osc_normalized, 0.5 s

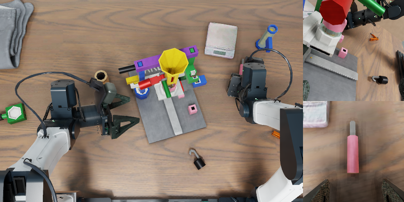R 406 -265 22, 66 -15 -73, -21 -98 1, 54. L 263 95 151, 22 -94 -25, -81 -32 49, 90. Camera 22 38 925, 33 0 -95, 0 -100 0

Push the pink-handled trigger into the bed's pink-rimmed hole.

[0.068, 0.006, -0.069, 0.010, 0.001, 0.001, -0.21, 0.000, 0.000, 0.000, 0.000, 0.000, 0.000, -1.00]
